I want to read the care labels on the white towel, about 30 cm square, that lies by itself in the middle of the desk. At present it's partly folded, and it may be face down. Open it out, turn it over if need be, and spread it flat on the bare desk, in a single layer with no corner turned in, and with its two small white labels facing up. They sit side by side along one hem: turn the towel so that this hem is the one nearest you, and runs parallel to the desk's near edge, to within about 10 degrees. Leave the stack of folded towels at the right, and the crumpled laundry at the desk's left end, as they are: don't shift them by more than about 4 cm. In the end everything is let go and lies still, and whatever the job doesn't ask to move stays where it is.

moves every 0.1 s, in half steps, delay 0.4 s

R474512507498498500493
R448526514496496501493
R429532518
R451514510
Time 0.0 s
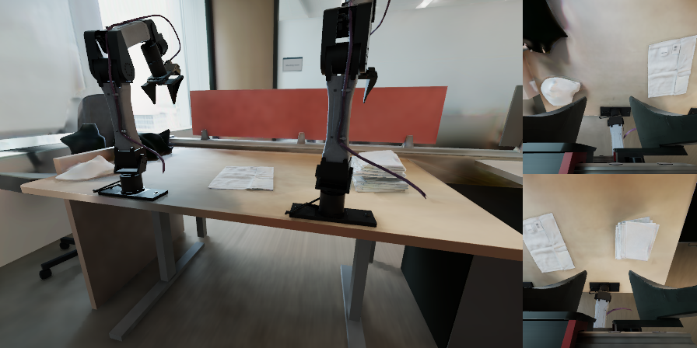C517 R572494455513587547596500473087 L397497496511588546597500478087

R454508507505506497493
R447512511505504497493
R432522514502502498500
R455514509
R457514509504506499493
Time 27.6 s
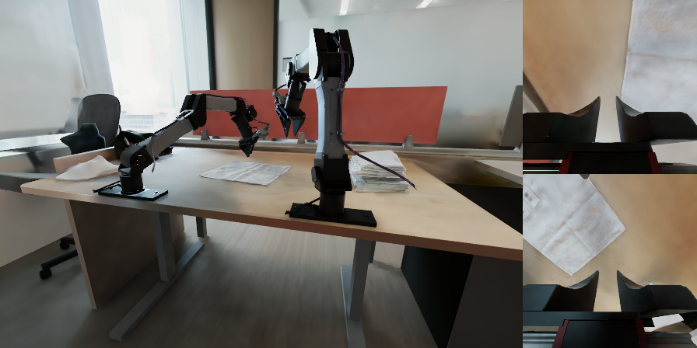C517 R526527492485587546590493543037 L482559548542590515467530411031

L514518470491508504500
L514522472491508504500
L510522480493506503500
L508520483493504503500
L505516485494504501500
L504520489
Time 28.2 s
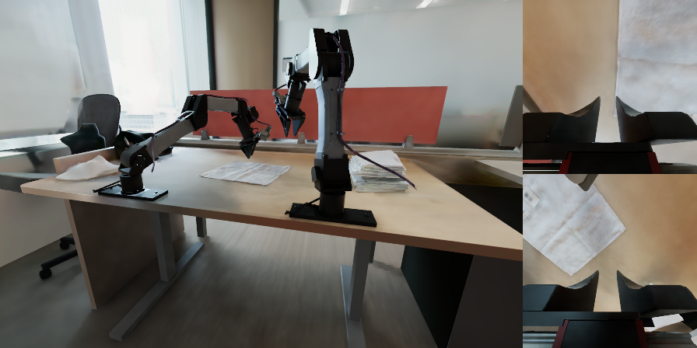C517 R526527492485587546590493543037 L483561543540591509463525410031

L502520490
L499526487495502503500
L495520485495502505500
L497518485495502505500
L495518485495502505500
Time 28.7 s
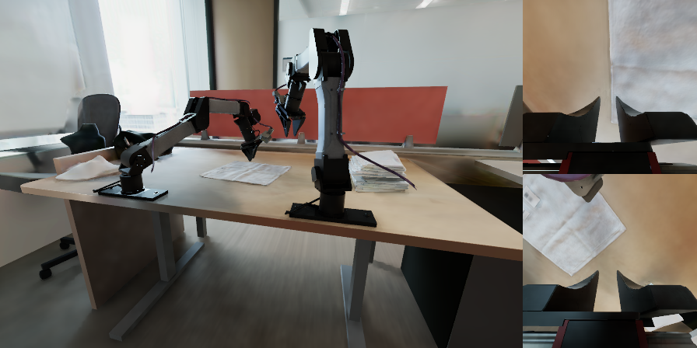C517 R526527492485587546590493543037 L486565541541591506461523411031

L495518485495500503500
L495518485495500503500
L495518485495500505500
L495516485495500505500
L495516485495500505500
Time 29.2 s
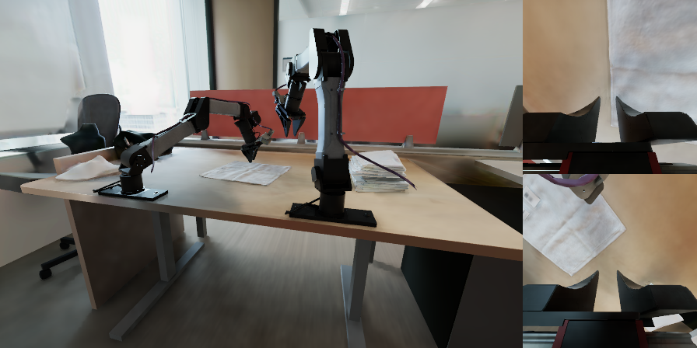C517 R526527492485587546590493543037 L486566541541591506460523411031

L495516485495500505500
L495516487495500505500
L497516487495500505500
L496514489495500503500
L498514491
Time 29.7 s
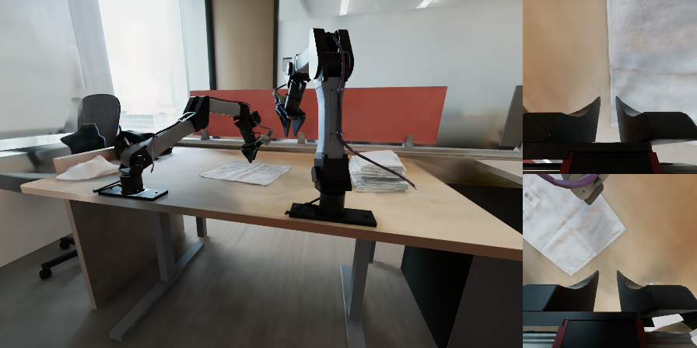C517 R526527492485587546590493543037 L486566541541591506460523411030

L496514491495500503500
L495514493
L497514493
L497514495
L497512495
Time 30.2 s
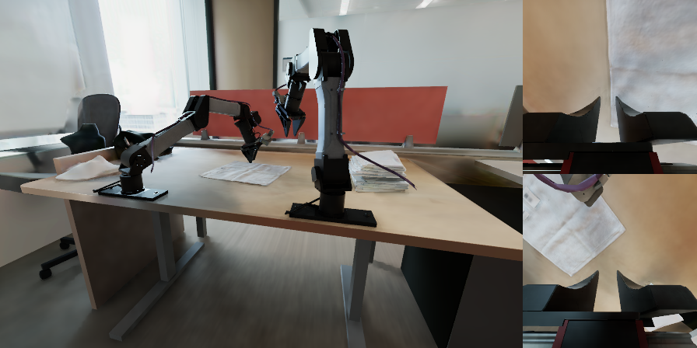C517 R526527492485587546590493543037 L486566541540591506460523411030

L499512496
L499512496
L499512496
L498512498
L498512498
L498512498
L498512498
L498512498
L498512498
L498502498
L498490498
L497492495
L500492502
L498494502
L498496502
L498500502
hold
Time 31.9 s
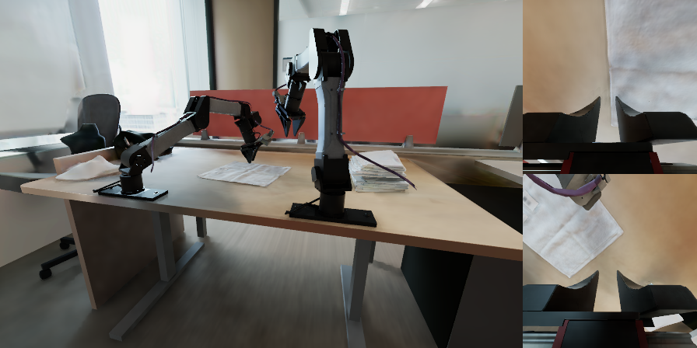C517 R526527492484587546590493543037 L485566538538592503459520411030

hold
hold
hold
hold
hold
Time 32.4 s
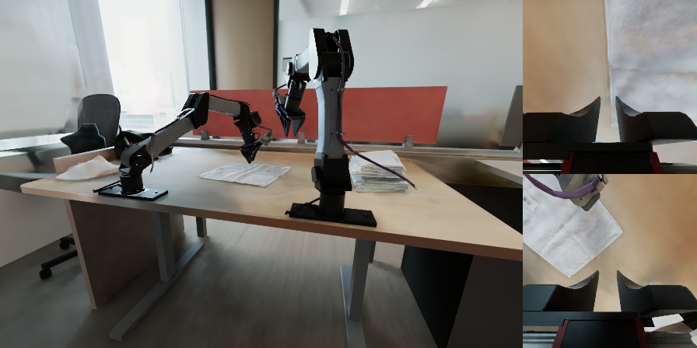C517 R526527492484587546590493543037 L485566538539592504459521411030

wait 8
L498502502
L498502502498498498470
L498502502498498500470
L500500510502498498487
L499500512502498498492
L498500510502498498492
L498500510502498498492
L498500510
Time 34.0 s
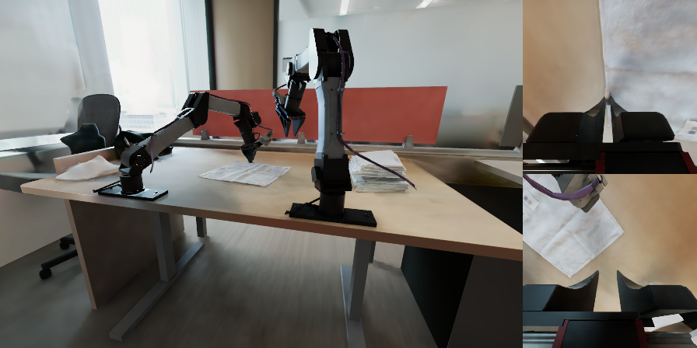C517 R526527492484587546590493543037 L485566537539592503459520411009

L498500508
L498500508
L501500506
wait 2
L474496509500490500492
L449492518498478502492
L420486520495466503492
L393482525493456505492
L395482523492458507492
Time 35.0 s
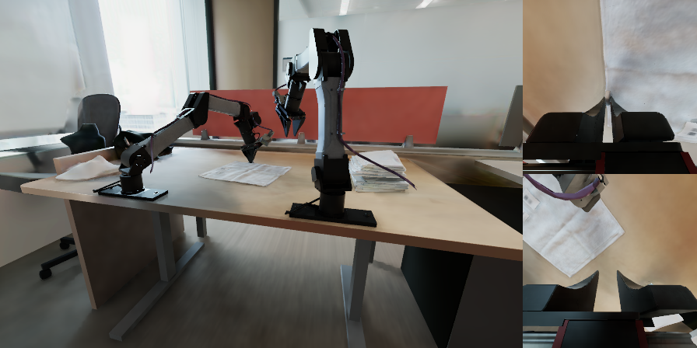C517 R526527492484587546590493543037 L485567537539592503460521411009

L392482518492456509492
L393482512496456507492
L402480508496460507492
L393480502496456507492
L391480502496454507492
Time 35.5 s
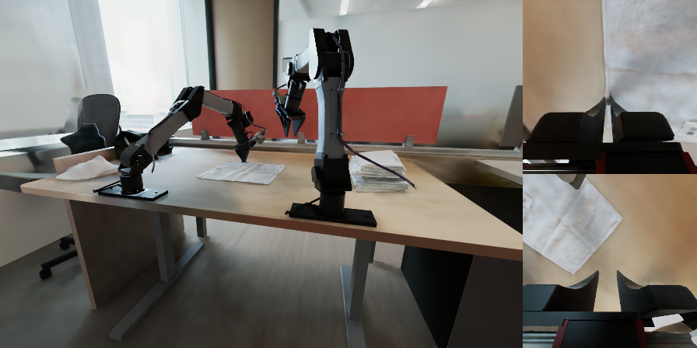C517 R526527492484587546590493543037 L473566540540591507477518404009

L398480497496458507492
L397478495496456507492
L394478488497454505492
L403478486499458506492
L402478481499456506492
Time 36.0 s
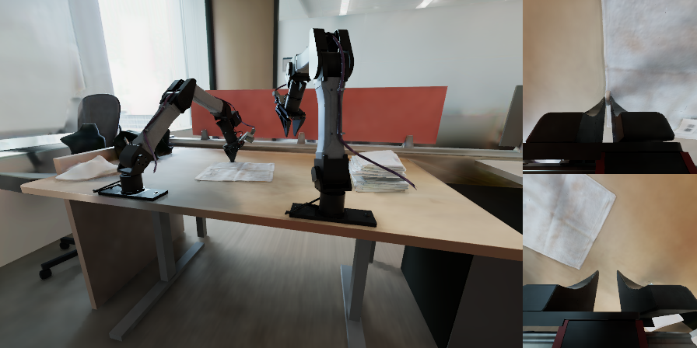C517 R526527492484587546590493543037 L457567539537592512500513401009

L403476476499456506492
L409476475497460505492
L410476471497458504492
L409474467499456504492
L417474466499460504492
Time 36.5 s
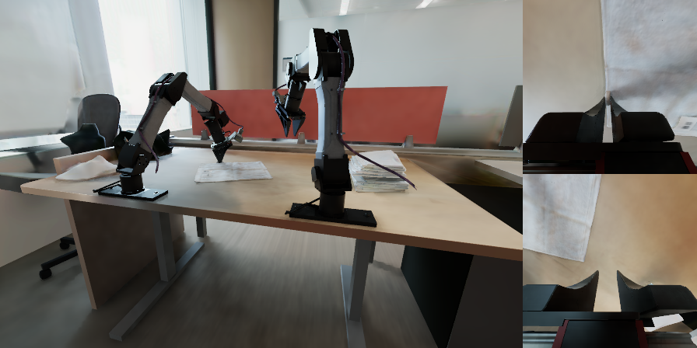C517 R526527492484587546590493543037 L441567535532593518523510403009

L418474460499458504492
L419472457502456502492
L425472458501460504492
L426472454501458504492
L429472448503456505492
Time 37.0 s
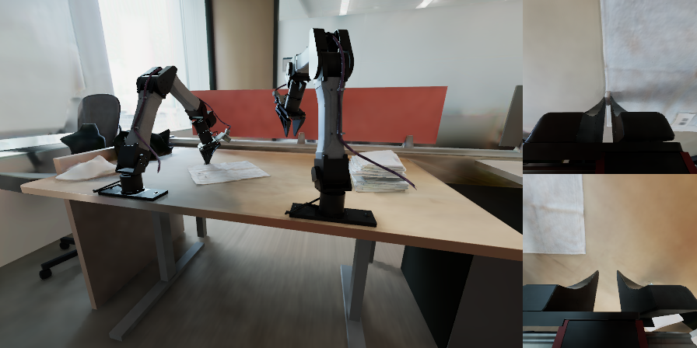C517 R526527492484587546590493543037 L429567528529594520542506410009

L433470451503460505492
L437470448503458505492
L440470445505456503492
L445470450505460503492
L448470444505458503492
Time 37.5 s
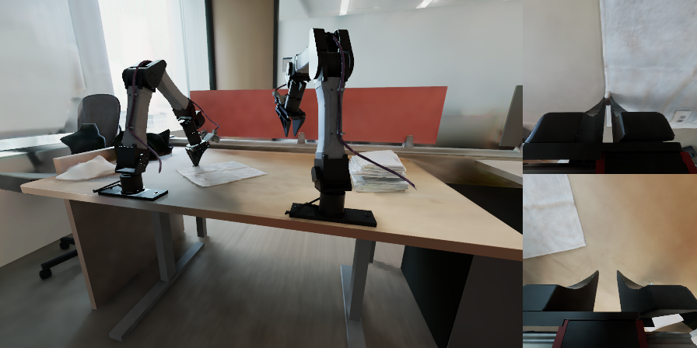C517 R526527492484587546590493543037 L417567516525594522562502422009

L453470441506456501492
L458470446508460502492
L466472448508460502492
L471472451508460502492
L475474456510462502492
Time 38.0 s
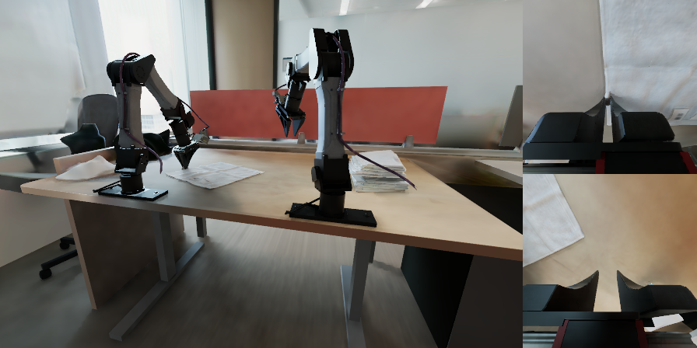C517 R526527492484587546590493543037 L409567503520595524578499438009

L478474469510468502492
L481474476510474502492
L484476480510476502492
L486476481510480502492
L487476485510482502492
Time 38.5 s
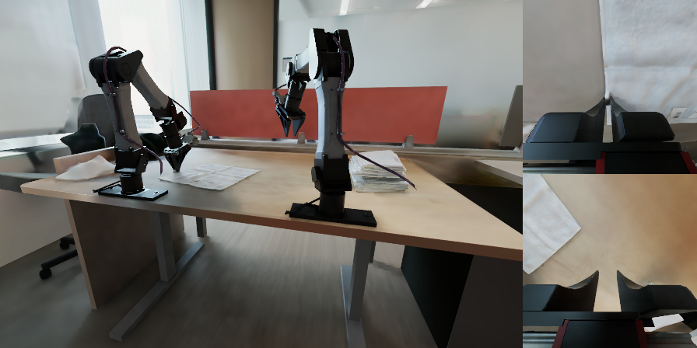C517 R526527492484587546590493543037 L405567489515595526590498456009

L488476487508484502492
L490476488507486504492
L490476488509486504492
L490478488509486504492
L491478494509490504492
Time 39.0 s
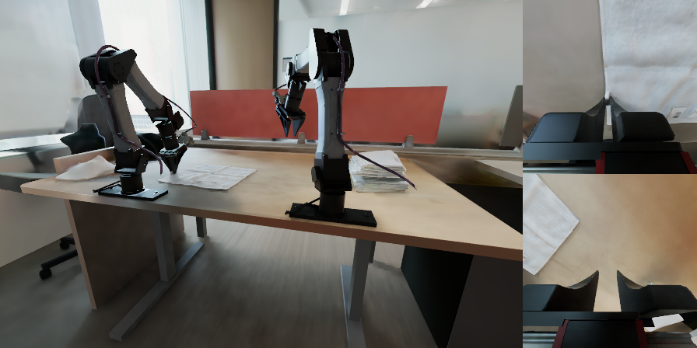C517 R526527492484587546590493543037 L404567484513595527594497467009

L494478501509494504492
L493478505509496504492
L493476505509498504492
L493476505509498504492
L493476505509498504492
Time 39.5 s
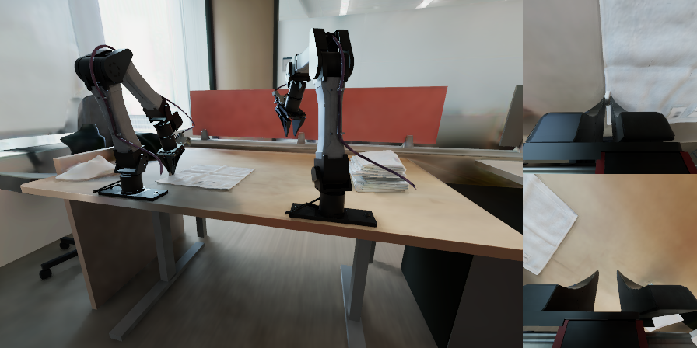C517 R526527492484587546590493543037 L403567480511596527596497473009

L496480509512498502492
L498486508508498502492
L499492506
L499496504
L502496502
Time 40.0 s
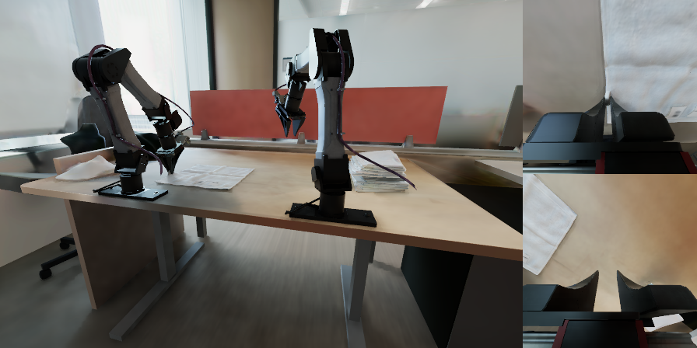C517 R526527492484587546590493543037 L403565480509595530597499474009

L502496502
L502496502
L501496504
L501496504
L501496504
L501498504
L501498504
L501496504
L501498504502502498520
L501498504502502498520
L501498504502502498516
L499498504
hold
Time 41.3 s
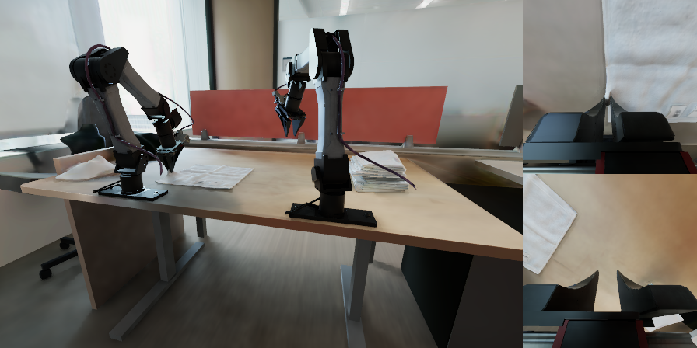C517 R526527492484587546590493543037 L402565480508595531597500475011

hold
L502470502
L502444500
L502412511504500499506
L504396521507500497506
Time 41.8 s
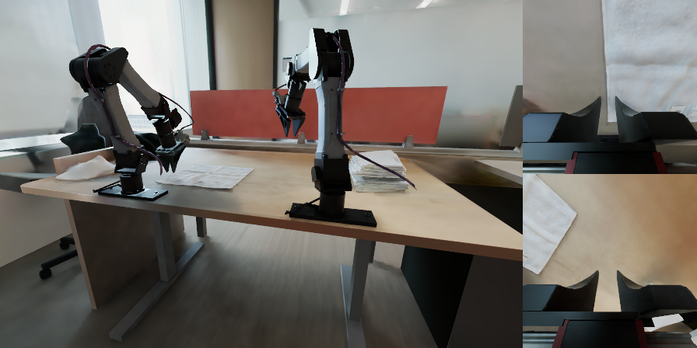C517 R526527492484587546590493543037 L402564481508595532597500474027

L502392529509500494506
L500394537514500491500
L499394543515498487500
L501394543515500487500
L503394546515500487505
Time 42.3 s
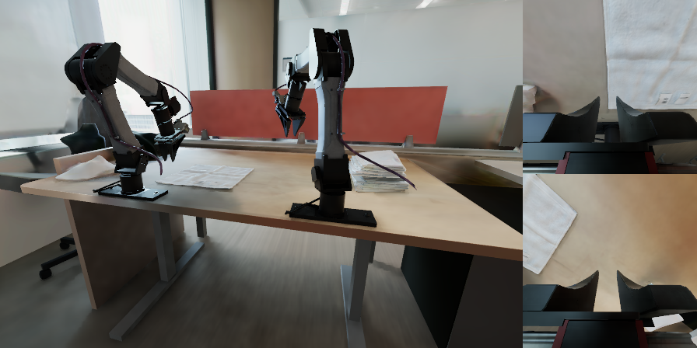C517 R526527492484587546590493543037 L402548482509594532597500474034

L502400547513500486505
L502440531506500489500
L503476517500502492500
L504502501493502494500
L502506500495502497500
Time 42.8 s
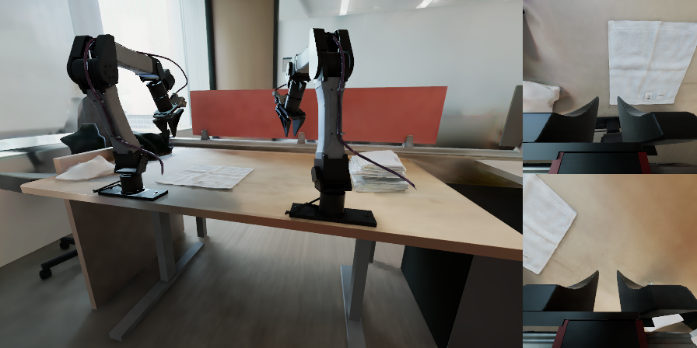C517 R526527492484587546590493543037 L402527490514589543597497475038

hold
hold
hold
hold
hold
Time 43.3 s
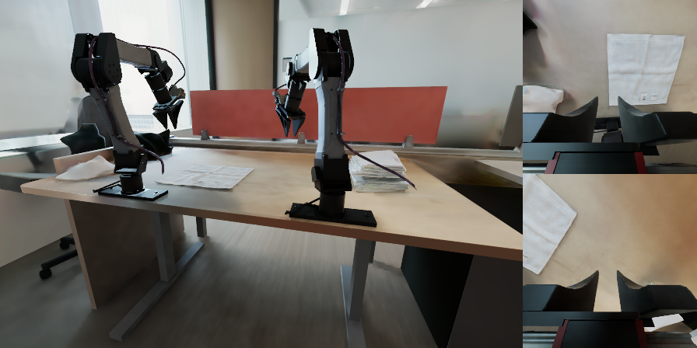C517 R526527492484587546590493543037 L402522493518587546596494474040

hold
hold
hold
hold
hold
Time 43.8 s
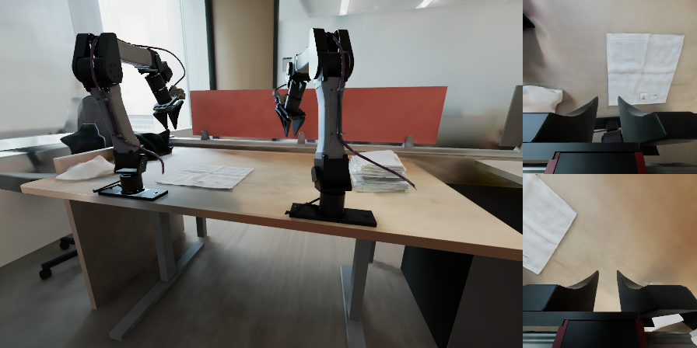C517 R526527492484587546590493543037 L403522493519588544596493474040

hold
hold
hold
hold
hold
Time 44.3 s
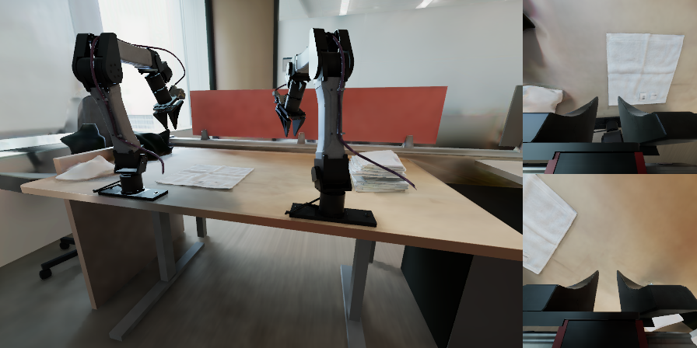C517 R526527492484587546590493543037 L403522493519588544596493474040

hold
hold
hold
hold
hold
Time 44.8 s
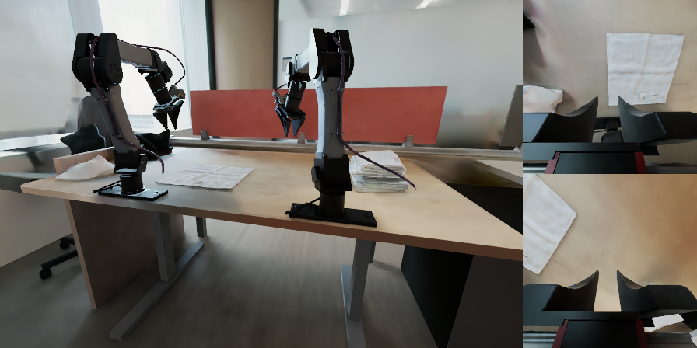C517 R526527492484587546590493543037 L403522493519588544596493474040

done
